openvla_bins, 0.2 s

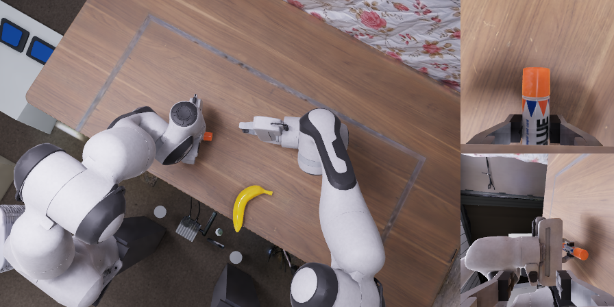R 42 -73 1223, -98 -11 19, 18 14 97, 44. L -115 -61 1364, 1 14 99, -13 98 -14, 26. Camera 1390, 0 -12 -99

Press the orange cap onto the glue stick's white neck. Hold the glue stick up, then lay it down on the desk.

128 128 128 128 128 127 151 128 129 133 128 128 128 0
